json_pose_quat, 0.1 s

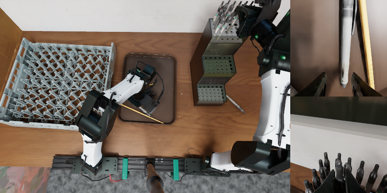R 489 -280 449, 92 33 -19, 33 -94 -1, 10. L 302 64 41, -7 5 -100, -78 62 9, 27. Camera 24 19 906, 34 1 -94, 2 -100 -1
{"right": {"position": [0.489, -0.280, 0.449], "rotation": [0.110, -0.762, -0.129, -0.625], "gripper": 0.010}, "left": {"position": [0.302, 0.064, 0.041], "rotation": [0.019, 0.432, -0.901, -0.039], "gripper": 0.027}}

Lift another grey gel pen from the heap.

{"right": {"position": [0.488, -0.280, 0.452], "rotation": [0.110, -0.760, -0.129, -0.627], "gripper": 0.000}, "left": {"rotation": [0.020, 0.432, -0.901, -0.039], "gripper": 0.026}}
